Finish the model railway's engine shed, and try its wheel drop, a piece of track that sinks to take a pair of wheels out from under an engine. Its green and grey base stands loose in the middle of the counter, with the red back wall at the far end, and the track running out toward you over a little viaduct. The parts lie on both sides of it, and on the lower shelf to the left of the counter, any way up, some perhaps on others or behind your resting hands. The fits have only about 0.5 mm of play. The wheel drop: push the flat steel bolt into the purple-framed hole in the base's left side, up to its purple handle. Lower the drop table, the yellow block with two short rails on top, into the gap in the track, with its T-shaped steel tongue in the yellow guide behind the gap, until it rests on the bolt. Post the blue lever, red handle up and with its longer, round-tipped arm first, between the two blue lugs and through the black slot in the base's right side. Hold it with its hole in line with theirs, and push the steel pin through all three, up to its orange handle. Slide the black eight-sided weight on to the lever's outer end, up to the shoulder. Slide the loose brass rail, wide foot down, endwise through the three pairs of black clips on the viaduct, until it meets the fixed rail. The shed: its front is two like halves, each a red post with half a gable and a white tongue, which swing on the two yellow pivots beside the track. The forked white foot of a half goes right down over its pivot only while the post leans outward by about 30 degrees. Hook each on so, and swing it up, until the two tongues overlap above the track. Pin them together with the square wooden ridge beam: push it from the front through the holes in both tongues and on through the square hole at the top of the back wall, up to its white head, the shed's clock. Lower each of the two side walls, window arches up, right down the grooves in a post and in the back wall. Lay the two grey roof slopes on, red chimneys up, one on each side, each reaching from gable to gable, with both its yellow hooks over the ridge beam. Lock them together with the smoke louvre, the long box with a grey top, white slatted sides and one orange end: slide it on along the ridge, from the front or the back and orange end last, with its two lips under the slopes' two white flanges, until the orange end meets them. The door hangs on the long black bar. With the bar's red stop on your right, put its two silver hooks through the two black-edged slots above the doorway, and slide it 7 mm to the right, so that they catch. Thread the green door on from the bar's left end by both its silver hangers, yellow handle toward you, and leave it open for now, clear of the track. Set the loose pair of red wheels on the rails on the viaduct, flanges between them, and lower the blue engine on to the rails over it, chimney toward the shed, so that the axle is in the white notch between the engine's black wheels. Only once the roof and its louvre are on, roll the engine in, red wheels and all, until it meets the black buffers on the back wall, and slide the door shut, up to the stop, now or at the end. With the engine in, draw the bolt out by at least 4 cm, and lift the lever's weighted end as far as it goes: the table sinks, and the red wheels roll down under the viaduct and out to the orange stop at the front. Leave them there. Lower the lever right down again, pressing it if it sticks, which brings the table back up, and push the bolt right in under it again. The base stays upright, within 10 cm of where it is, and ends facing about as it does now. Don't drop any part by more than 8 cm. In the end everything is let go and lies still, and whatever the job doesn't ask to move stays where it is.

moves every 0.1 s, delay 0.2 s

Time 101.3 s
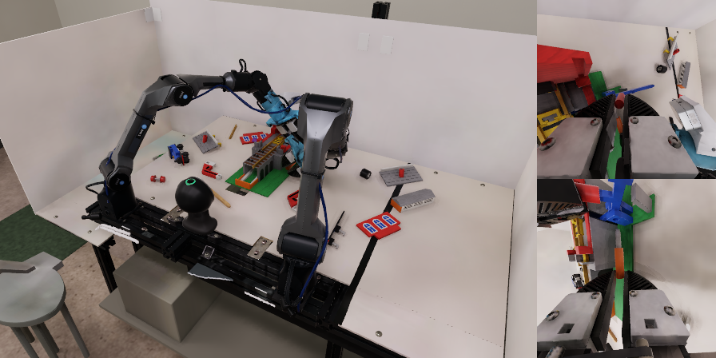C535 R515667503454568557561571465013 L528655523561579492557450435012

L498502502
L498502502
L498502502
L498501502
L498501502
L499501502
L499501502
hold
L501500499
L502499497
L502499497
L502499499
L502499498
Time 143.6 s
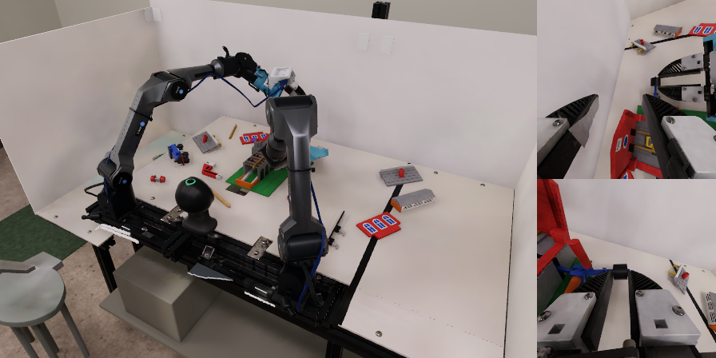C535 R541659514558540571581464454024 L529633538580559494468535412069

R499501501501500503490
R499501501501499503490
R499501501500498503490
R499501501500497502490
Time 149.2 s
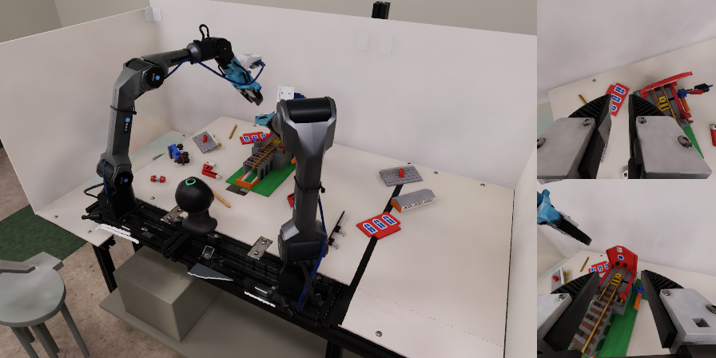C535 R514631517508539592599504489069 L490634559544583534566496425025

R505497498 L469526510495476504500
R504499499 L468527510495476505500
R503500499 L467528510495476505500
R501502499 L467530509496478505500
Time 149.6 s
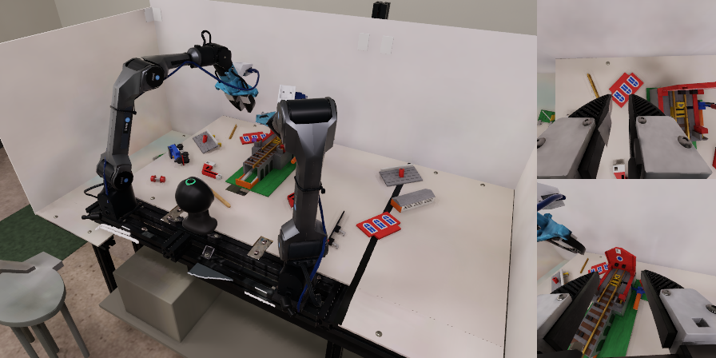C535 R514630517509538592599505488069 L480643561530588537584494446025

R500502499 L469532507496481506500
R500502499 L473529505496484506500
L483519504498490504500
L488517504499494503500
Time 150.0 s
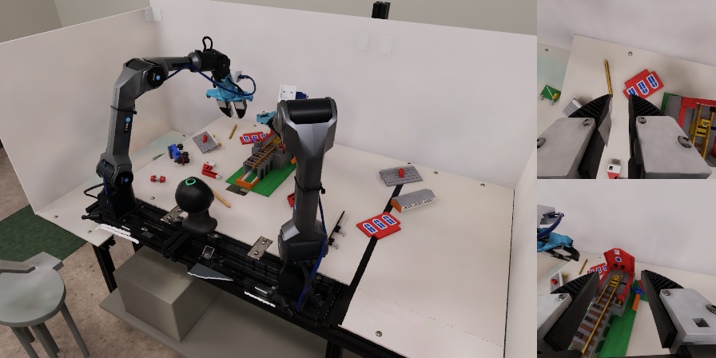C535 R515630517511538592599505487069 L470651564515591539596496472025

L491518504499497503500
L493519505499497503500
L494518506500498502500
L495515506501498502500
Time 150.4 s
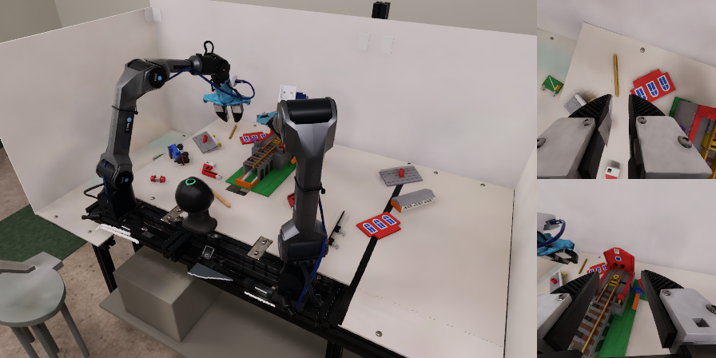C535 R515630517511538592599505486069 L466655565510592538598497480025

L496513506
L496512506501499502500
L496513506501499502500
L496512505
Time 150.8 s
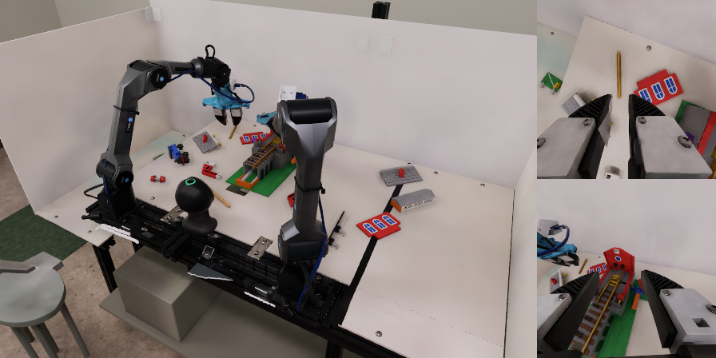C535 R515630517511538592599505486069 L465659566508592538598498483025

L497509504
L498506504
L498505503
L499505503
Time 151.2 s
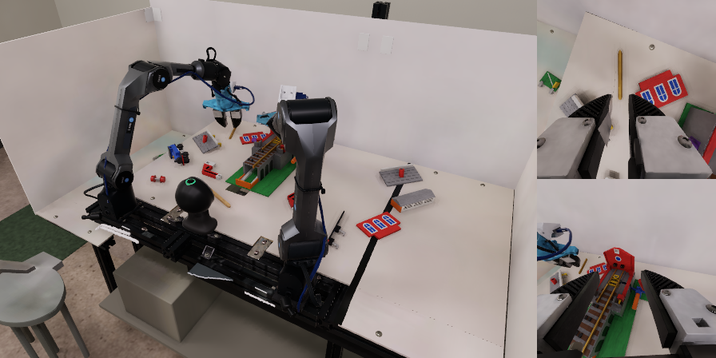C535 R515630517511538592599505486069 L464661567507592537599499484025

L499504502
L499503501
hold
hold
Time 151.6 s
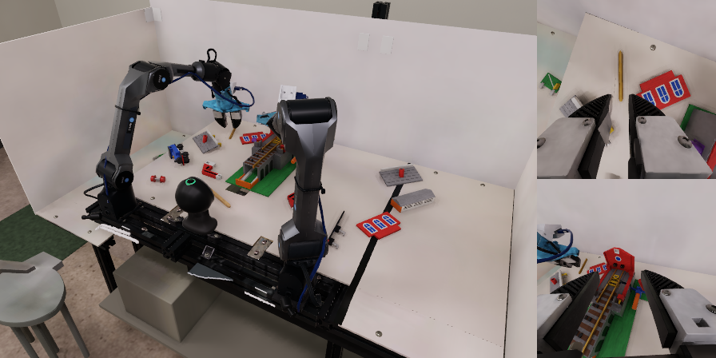C535 R515630517511538592599505486069 L464662567507592538599500484025

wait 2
L500508503
L500515505
L500518506
L499517505
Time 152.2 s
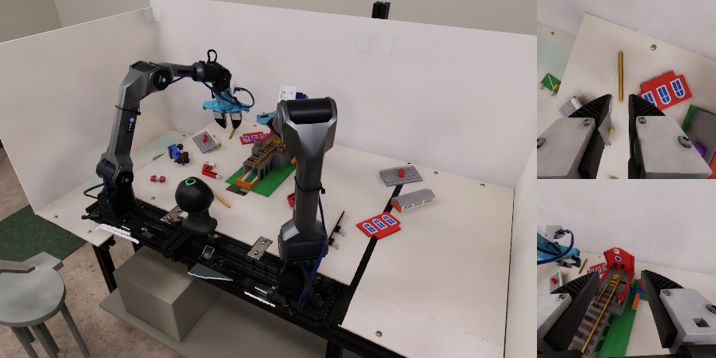C535 R515630517511538592599505486069 L464663568507592539599500483025

L499512504
L500509504
L501507504
L501507504
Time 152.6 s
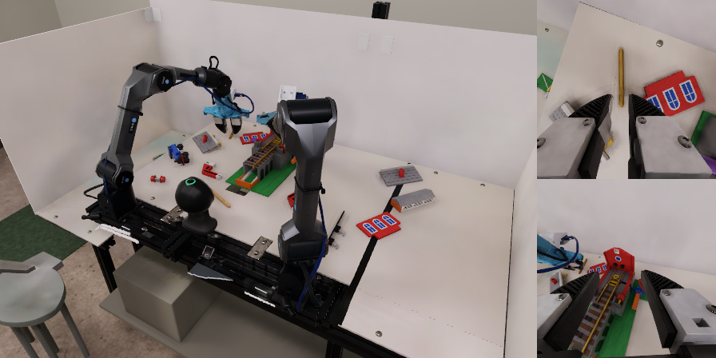C535 R515630517511538592599505486069 L464669569506592538599500483025

L501508504
L501507504
L501504503
L500501502
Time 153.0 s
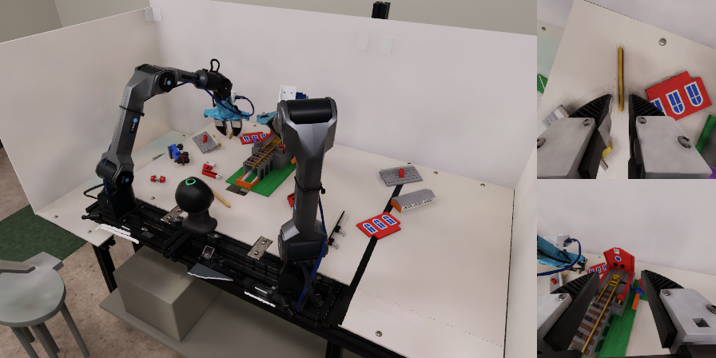C535 R515630517511538592599505486069 L464672570506592538599500483025

L500499502
hold
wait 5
L501499500500500500475
L501499500500500500475
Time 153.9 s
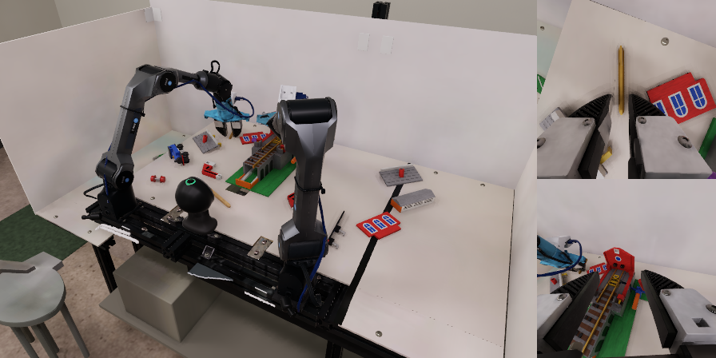C535 R515630517511538592599505486069 L464673571506592538599500484025

L501499500500500500489
hold
hold
hold
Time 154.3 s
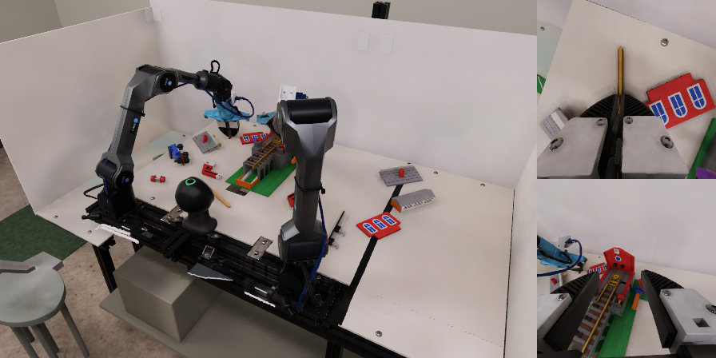C535 R515630517511538592599505486069 L464673571506592538599500484003

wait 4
L499494500
L499488499
L499480499
L500472499
L501476499
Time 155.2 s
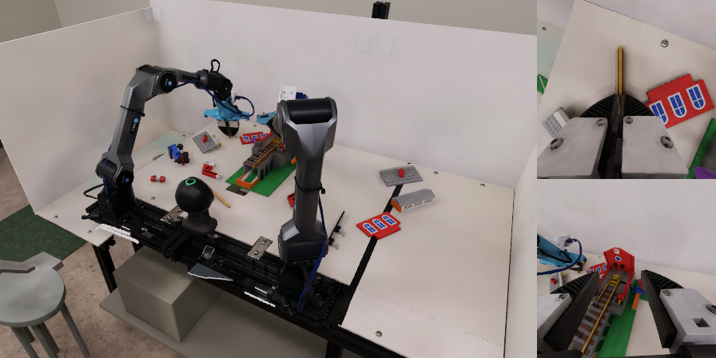C535 R515630517511538592599505486069 L464672571505592538599501484003

L501482499
L501489499
L501493499
L501493499
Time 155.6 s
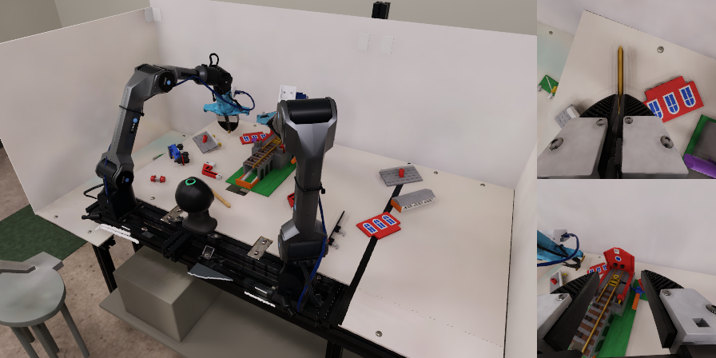C535 R515630517511538592599505486069 L463667571505592538599501484003

L501493499
L501493499
L501495500
L500498500
hold
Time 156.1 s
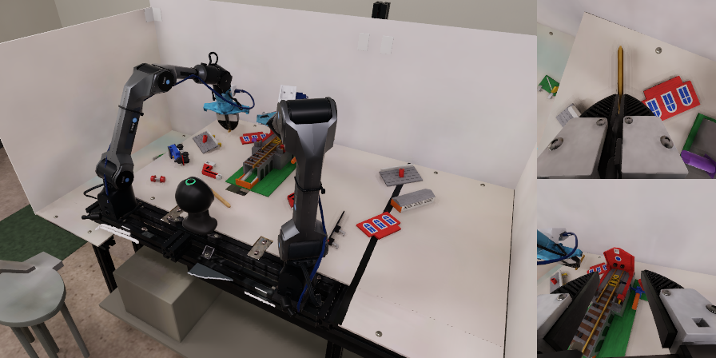C535 R515630517511538592599505486069 L464666571506592538599500484003

hold
R511500501502500495500 L503496485499499500498
R522499502504500490500 L506493471498497500498
R531498502506501486500 L508492460497496500498
R524498502505501489500 L507496469498497501498
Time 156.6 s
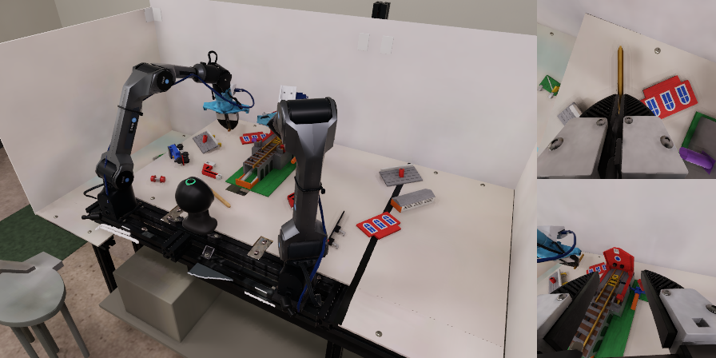C535 R517630517511537592599502487069 L464664569506592538599500485003

R519500502504498489500 L504497468
R517502502504496488500 L502496465499499502498
R518502501505495487500 L502494459498499503498
R512505500505492487500 L503494456499500503498
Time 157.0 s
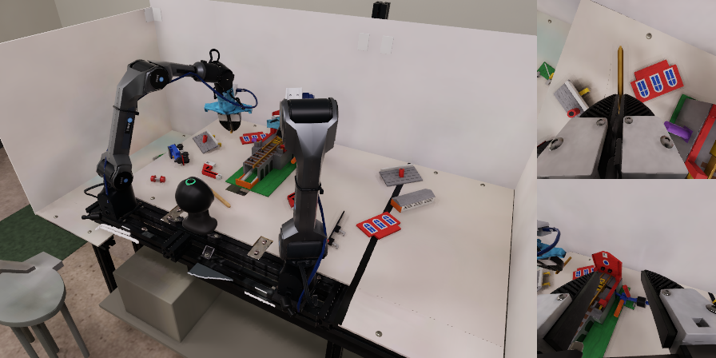C535 R524629517515531594599491487069 L467661560506593536599499487003

R506507498505490488500 L502494455499501503498
R501509497504488490500 L500495455499502503498
R494512494502486492500 L500495455500503503498
R489515492500484494500 L500496455500504503498
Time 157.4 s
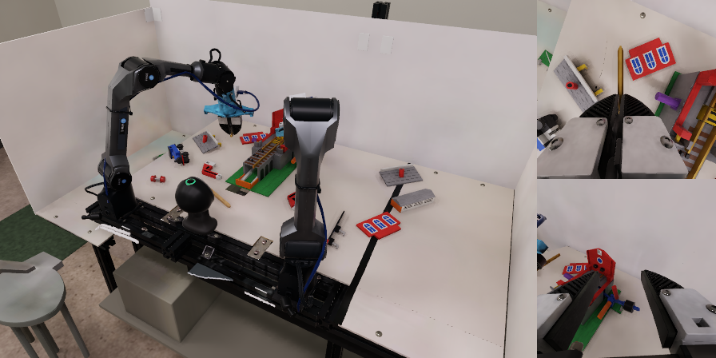C535 R529630516511524596597477494069 L468657546505593535599500487003

R485518490499483496500 L500496456500504503498
R482521487498483498500 L499497456500505502498
R480523484496484500500 L498497456500506502498
R479524482495484501500 L499498456501507502498
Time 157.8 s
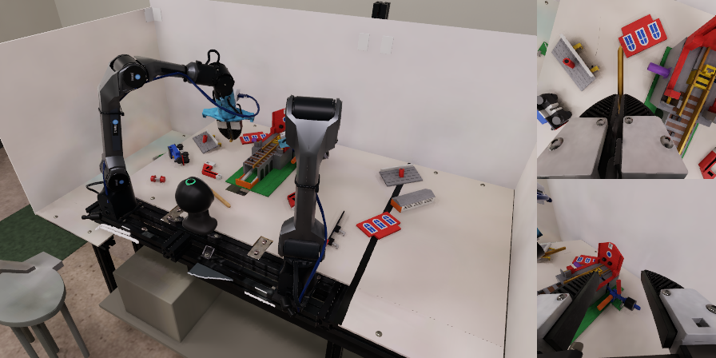C535 R526635513495523597594468513069 L469654530505594535598501482003

R479525480494484502500 L499498456501507502498
R479525478493484503500 L499498456501507502498
R478526476493485504500 L499498456501507502498
R478525474492485505500 L498499457501508502498
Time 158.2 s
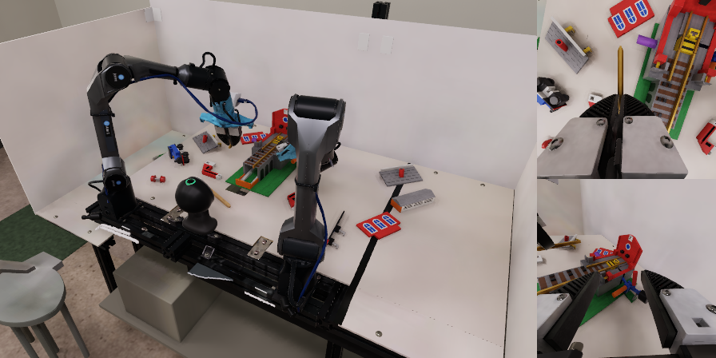C535 R519642507477528593590469531069 L470651515508593535597501474003

R478525472491486505500 L498499457501508501498
R479524471490486506500 L498500457501508501498
R479523469490487506500 L498499457501508501498
R480522468489487507500 L497499457501509501498
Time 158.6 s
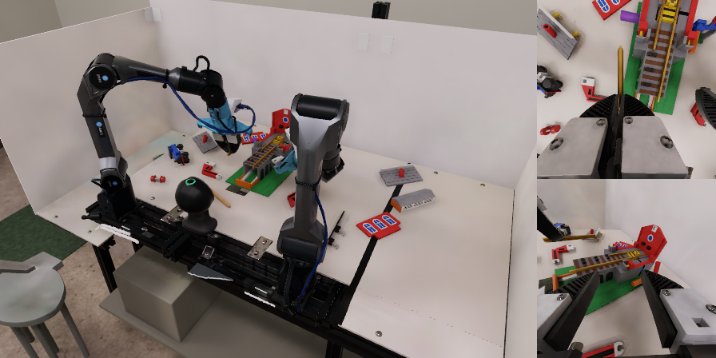C535 R513649498461534585584476548069 L471649500513593534593500464003

R480522467489487507500 L496500458501509501498
R481520467488488507500 L498504467501507500498
R483518468489489506500 L499508477501505500498
R486515472490491506500 L500510485501504501498
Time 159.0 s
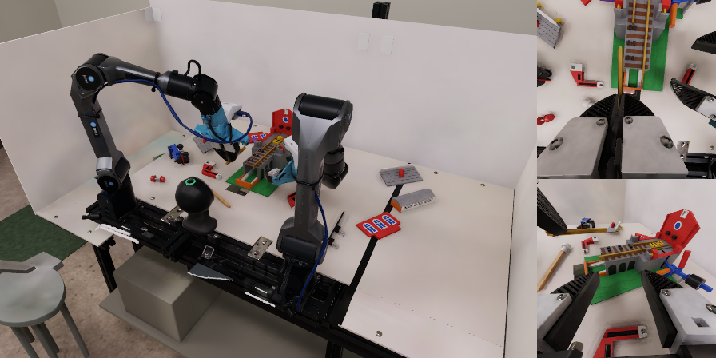C535 R507655489449540576578485561069 L472648486518593532590498456003

R489512476492493505500 L501510489501504501498
R492509483494495505500 L502508492501503500498
R495505491496498504500 L504510498
R497503496498500503500 L504512503
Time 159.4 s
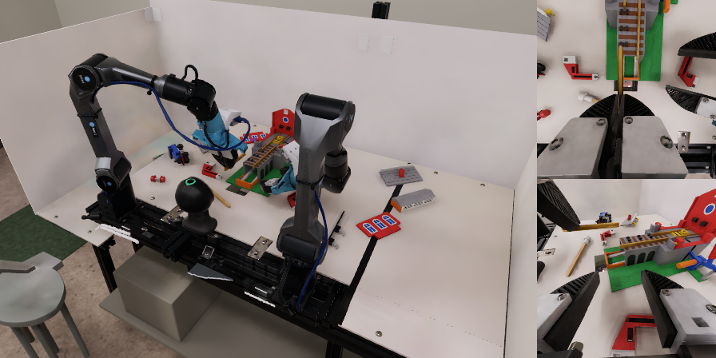C535 R502660479438545564570496571069 L471649479519593531587499451003

R499502498 L505513506
R499502499 L504514507
L503515508
L503515508
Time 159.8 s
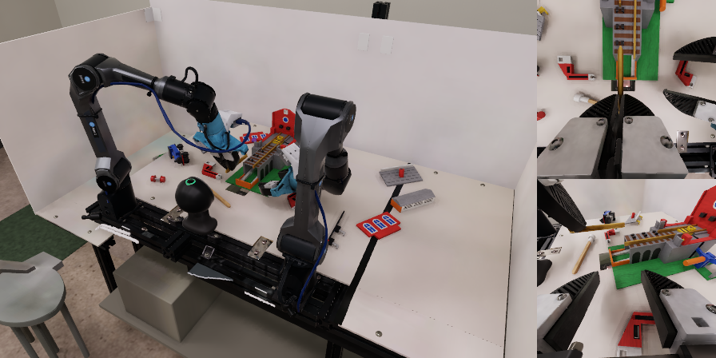C535 R501660477436545562569498572069 L472650479521593530587497450003

L503515507
L503513505
L501511504502502502498
L500510503501502502498
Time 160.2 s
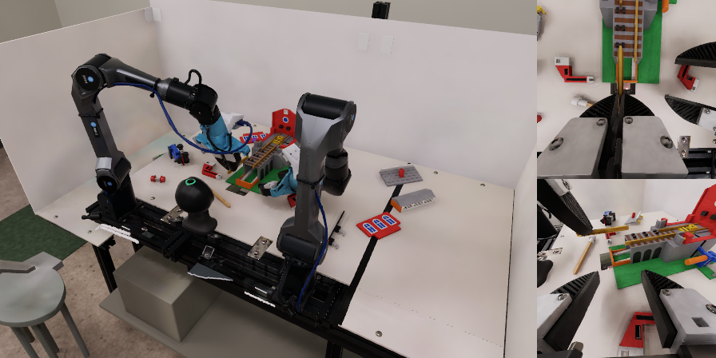C535 R501661477436545562570500572069 L473652481521593530587497451003

L500509503
L500508502
L500508501
L500507501
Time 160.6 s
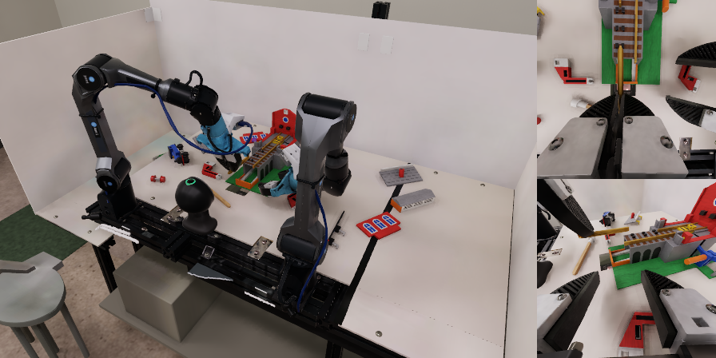C535 R501661477436545563570500571069 L474653481521593531587497450003

L500505501
L500502501
hold
hold
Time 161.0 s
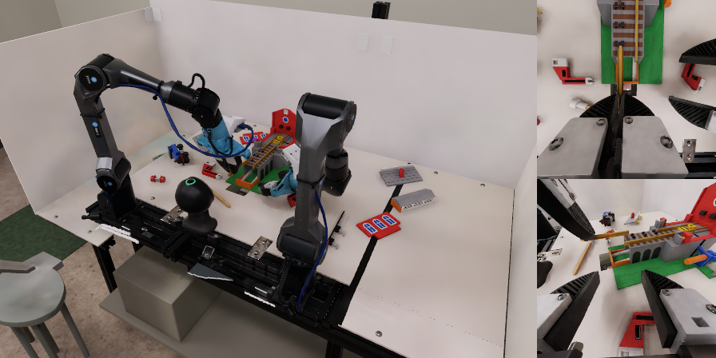C535 R501661477436545563570500571069 L474655481520593531586498450003

hold
L499503501
L499506501
L499506501
L500506502
L501506504
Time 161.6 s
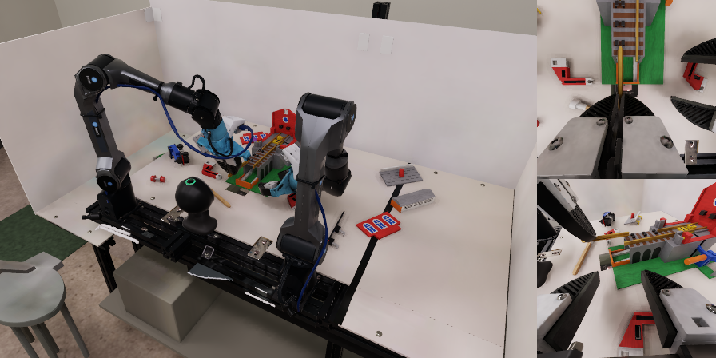C535 R501661477436545563570500571069 L473656482520593531586499449003

L501504503
L501502502
hold
hold
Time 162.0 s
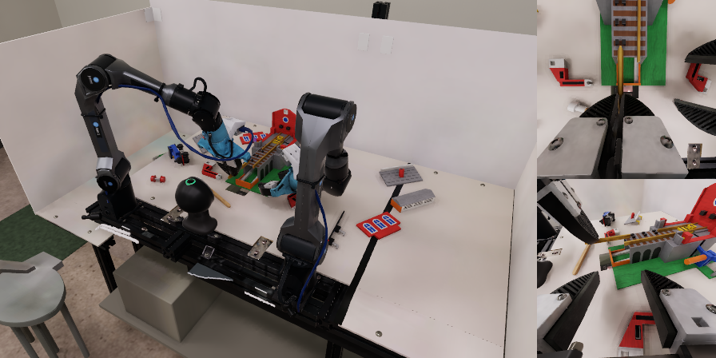C535 R501661477436545563570500571069 L473658483520593531586499449003

hold
L501500501
L502500503
L503500504
L503500504
L503500504
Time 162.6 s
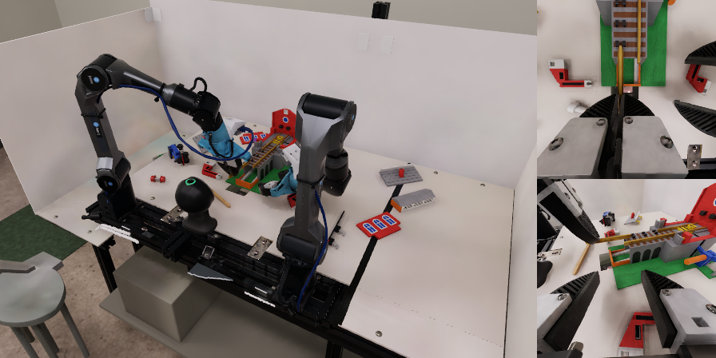C535 R501661477436545563570500571069 L474658483520593531586498449003

L503499503
L504499504
L504499504
L503499503
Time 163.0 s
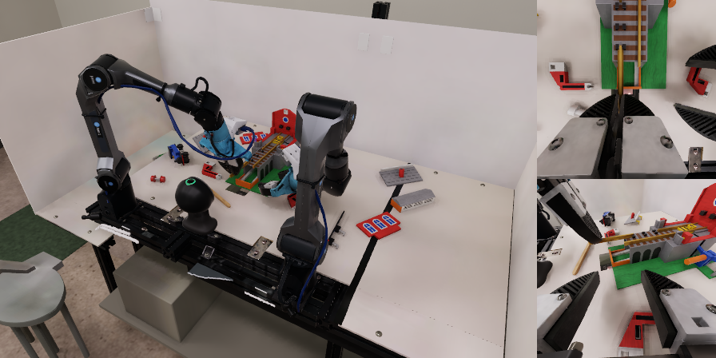C535 R501661477436545563570500571069 L474658485520593531586499449003

L502499501
hold
hold
hold
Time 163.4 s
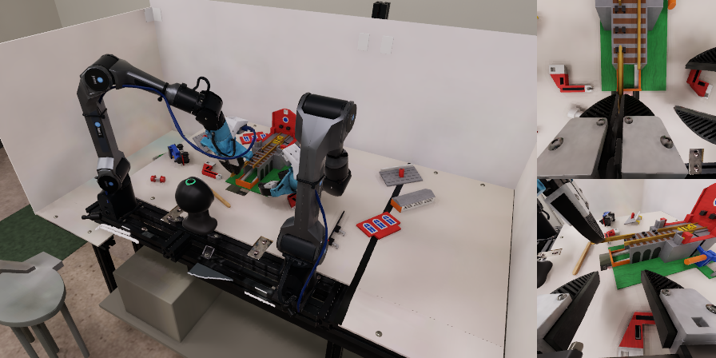C535 R501661477436545563570500571069 L475658486520593531586499449003

hold
hold
hold
hold
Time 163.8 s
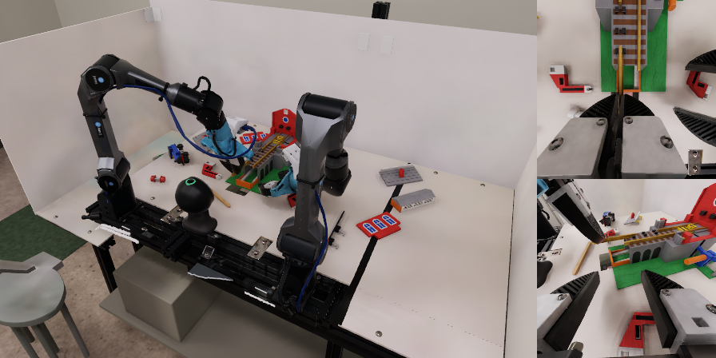C535 R501661477436545563570500571069 L475658486520593531586499449003

L502499503
L504499508
L506499510
L506499512
L507499512
L507499513
L508499514
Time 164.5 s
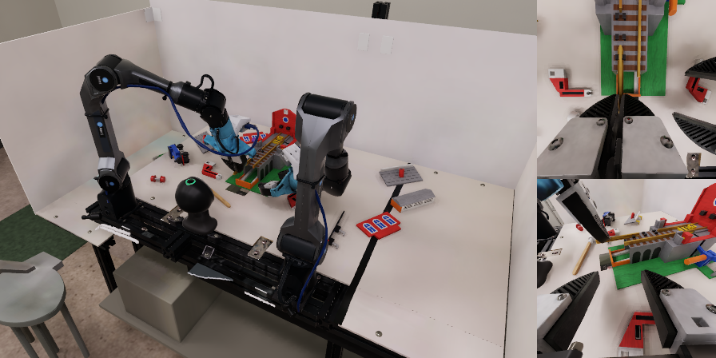C535 R501661477436545563570500571069 L477658488519593530586499450003

L508499514501501499498
L508499514
L508499514
L509499514
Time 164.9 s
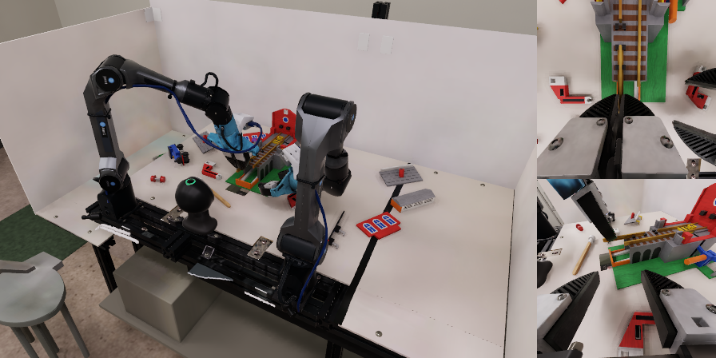C535 R501661477436545563570500571069 L479658492519593530586499449003

L508499513501500498498
L506499510
L505499509
L506499510
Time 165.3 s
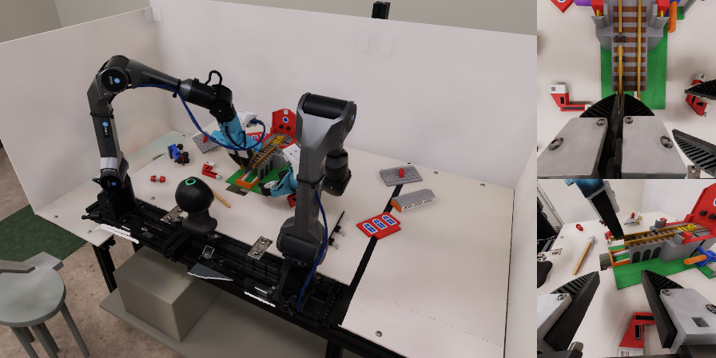C535 R501661477436545563570500571069 L481658496519593530586499449003

L507499511
L505499508
L505499508
L505499508
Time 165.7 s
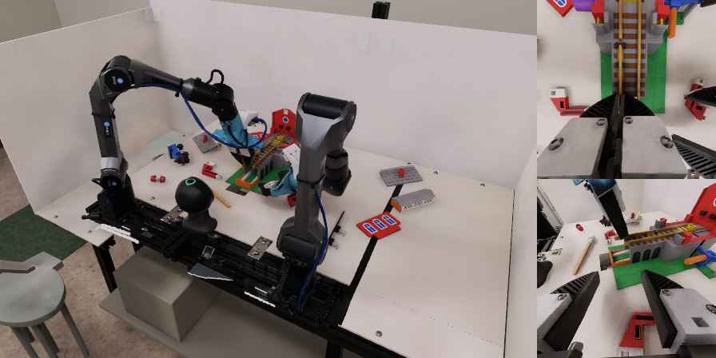C535 R501661477436545563570500571069 L482658498520593530586498449003

L504499507
L503499505
L502499503
L502499503
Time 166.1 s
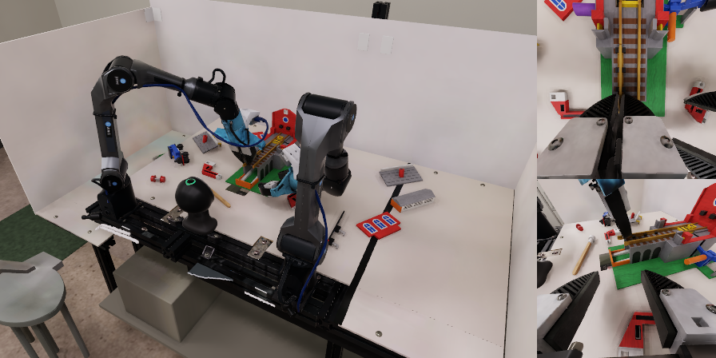C535 R501661477436545563570500571069 L483658500520593530586498449003

L502499502
L502499502
L502499502
L501499502
L501500501
L501500501501501500514
L501500501501501500514
L501500501501501500510
hold
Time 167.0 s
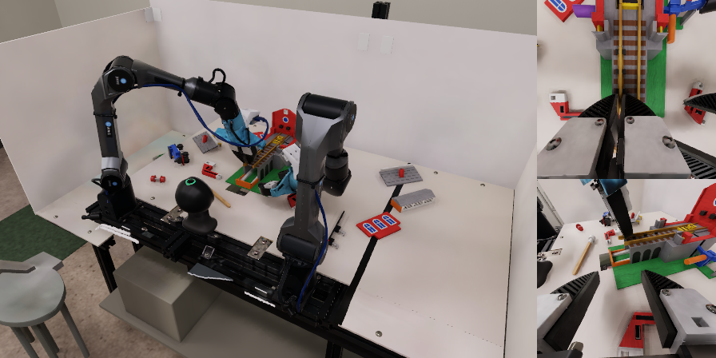C535 R501661477436545563570500571069 L484658500520593531586498449006

L499500497
L499501498
L498501498
L496488494
L493476490
L487464489499497500520
